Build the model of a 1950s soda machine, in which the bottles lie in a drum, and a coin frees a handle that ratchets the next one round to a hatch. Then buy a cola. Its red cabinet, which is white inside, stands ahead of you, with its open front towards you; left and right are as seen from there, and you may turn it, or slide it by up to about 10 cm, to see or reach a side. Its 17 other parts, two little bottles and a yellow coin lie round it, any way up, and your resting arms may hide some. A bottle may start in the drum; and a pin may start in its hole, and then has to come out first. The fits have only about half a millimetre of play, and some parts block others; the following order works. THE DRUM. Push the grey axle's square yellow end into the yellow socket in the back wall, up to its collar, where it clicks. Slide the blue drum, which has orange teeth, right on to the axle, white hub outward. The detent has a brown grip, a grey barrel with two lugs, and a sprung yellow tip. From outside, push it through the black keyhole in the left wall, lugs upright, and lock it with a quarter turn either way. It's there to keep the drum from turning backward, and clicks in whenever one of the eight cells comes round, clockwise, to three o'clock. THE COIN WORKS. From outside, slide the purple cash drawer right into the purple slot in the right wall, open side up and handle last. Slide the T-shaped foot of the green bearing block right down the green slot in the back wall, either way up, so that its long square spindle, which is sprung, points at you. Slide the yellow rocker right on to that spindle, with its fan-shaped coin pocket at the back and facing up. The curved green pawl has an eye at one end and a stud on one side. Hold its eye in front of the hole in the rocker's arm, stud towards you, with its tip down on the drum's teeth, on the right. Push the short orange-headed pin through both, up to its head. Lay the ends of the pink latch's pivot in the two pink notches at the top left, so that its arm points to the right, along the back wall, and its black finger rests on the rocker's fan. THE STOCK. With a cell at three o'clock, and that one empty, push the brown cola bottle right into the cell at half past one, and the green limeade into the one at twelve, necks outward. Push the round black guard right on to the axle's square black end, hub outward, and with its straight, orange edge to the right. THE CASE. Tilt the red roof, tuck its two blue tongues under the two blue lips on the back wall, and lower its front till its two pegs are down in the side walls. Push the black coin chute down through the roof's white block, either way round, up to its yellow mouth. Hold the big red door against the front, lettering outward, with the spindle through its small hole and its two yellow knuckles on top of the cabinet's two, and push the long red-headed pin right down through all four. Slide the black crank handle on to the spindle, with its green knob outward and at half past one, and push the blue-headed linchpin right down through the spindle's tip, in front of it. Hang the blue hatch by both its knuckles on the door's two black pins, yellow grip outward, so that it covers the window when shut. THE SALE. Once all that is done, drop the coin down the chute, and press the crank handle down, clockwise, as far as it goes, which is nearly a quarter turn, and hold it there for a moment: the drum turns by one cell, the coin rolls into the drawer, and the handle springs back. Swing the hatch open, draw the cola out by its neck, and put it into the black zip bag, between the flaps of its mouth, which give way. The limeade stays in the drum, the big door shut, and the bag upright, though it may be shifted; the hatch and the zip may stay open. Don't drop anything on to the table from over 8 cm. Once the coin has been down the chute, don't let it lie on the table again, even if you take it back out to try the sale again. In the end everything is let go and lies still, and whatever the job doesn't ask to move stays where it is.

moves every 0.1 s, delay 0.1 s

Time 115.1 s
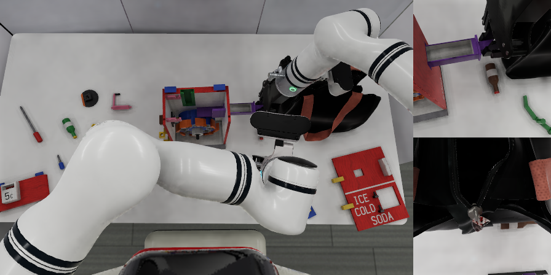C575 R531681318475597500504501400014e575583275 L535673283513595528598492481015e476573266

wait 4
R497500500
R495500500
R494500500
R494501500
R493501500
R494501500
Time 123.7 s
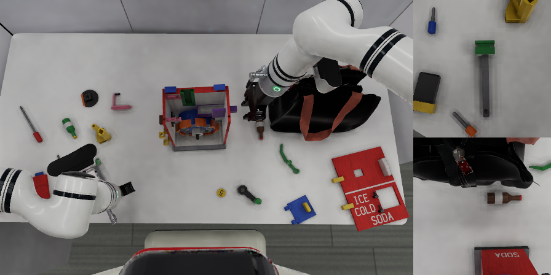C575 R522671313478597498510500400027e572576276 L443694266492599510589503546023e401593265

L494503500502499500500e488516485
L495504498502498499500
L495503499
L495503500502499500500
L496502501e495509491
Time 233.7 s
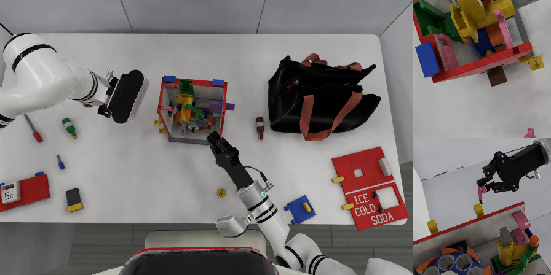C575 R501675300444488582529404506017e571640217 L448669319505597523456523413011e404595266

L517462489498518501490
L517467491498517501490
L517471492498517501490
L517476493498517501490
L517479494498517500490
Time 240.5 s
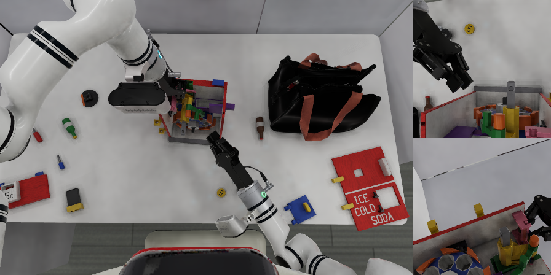C575 R501675300444488582529404506017e571640217 L480663318521598498403521510017e431587278

L496486501
L496484501
L497483500
L499488500
L500495500
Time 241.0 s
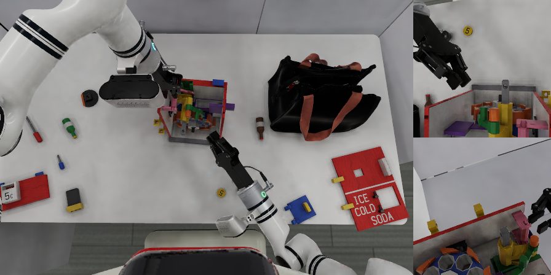C575 R501675300444488582529404506017e571640217 L478657318520598499402520509017e430584278

L501498499
L501498499
L501498499
L501498499
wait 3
R502502500503501493500 L492495499502497507500
R504504499505502485500 L483491498503495514500
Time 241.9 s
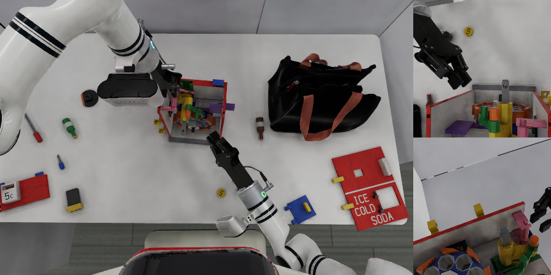C575 R501674300444488582527404505017e572640217 L478656318519598499402519508017e430583278

R507506499505502482500 L487493500503498511500
R508506499505501482500 L494497502502499504500
R508506499506501482500 L497500502
R507506499506501483500 L497501502
R506507499506501483500 L497502502
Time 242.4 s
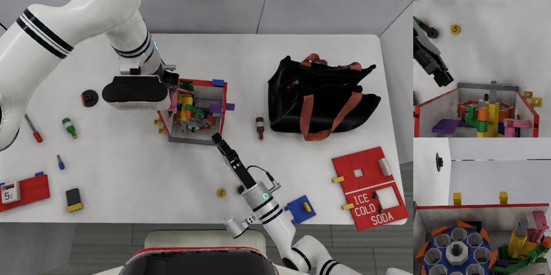C575 R504677299444496583496400493017e577638213 L475653317509600502401509505017e432580278

R507506499506501482500 L497502501
R507506499505500482500 L498501501
R507506499505500482500
R507506499506500482500e504496486
R507506498505499483500
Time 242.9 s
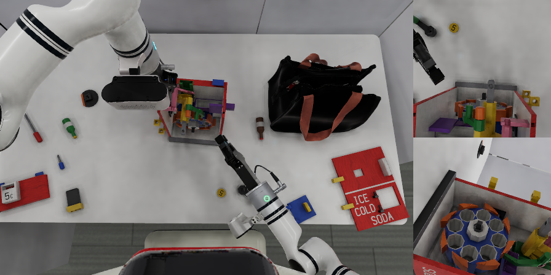C575 R506679299445505583464409481017e581636208 L474653317508600502400508505017e432580278

R507506498505499482500
R507506499506499482500
R507506499506499482500
R507506499505498482500
R507506498505498482500
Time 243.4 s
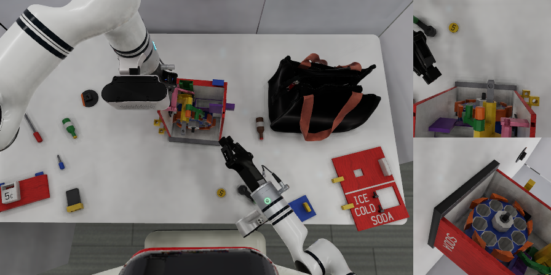C575 R509682299446513583437428471017e582635202 L474653317508600502400508505017e432580278

R507506498505497482500
R506506498505497483500
R507505499505497482500
R507506499505497482504
R507506499505496483500
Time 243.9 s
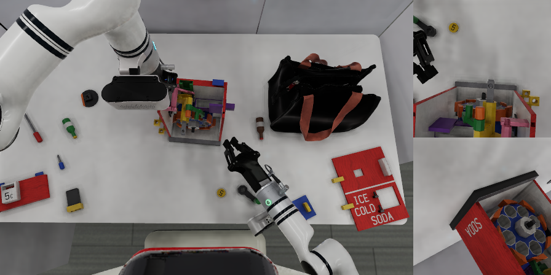C575 R512684298448522582419456461017e583633198 L474653317508600502400508505017e432580278

R507506498505496482500
R507505498505496482500
R506506498505496483500
R506506499505495482500
R507506499505494482500
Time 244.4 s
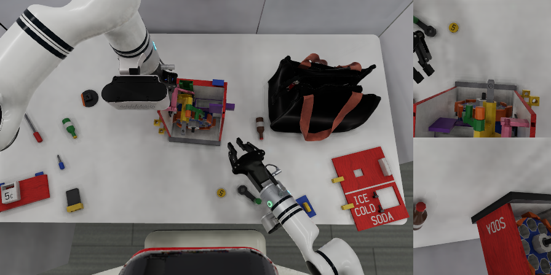C575 R515687298449530581414484452020e583632194 L474653317508600502400508505017e432580278

R507504499505494483500
R507506499505494483500
R506505499505494483500
R507506499504494482500
R507505498504494482500
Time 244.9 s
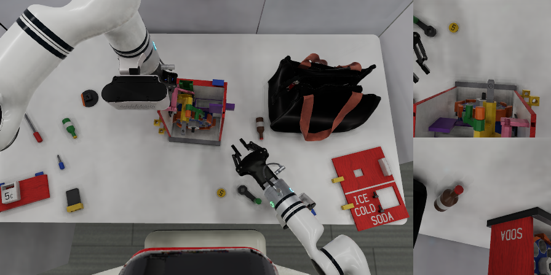C575 R518690297452538579421519442020e583631193 L474653317508600502400508505017e432580278

R507505498505493483500
R507506499505493483500
R508506499504492483500
R506504500504492483505
R506505499504491482505
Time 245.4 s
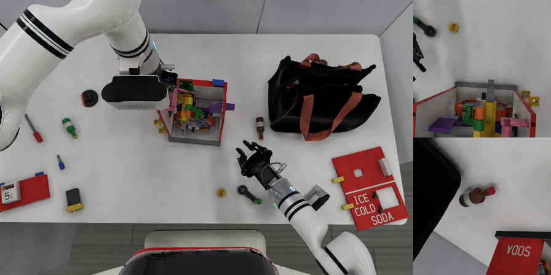C575 R522692297455546576439547436021e585630193 L474653317508600502400508505017e432580278

R506505499504491483500
R507505499504491484500
R506505499504491484500
R506504499504490483500
R506504499504490483500
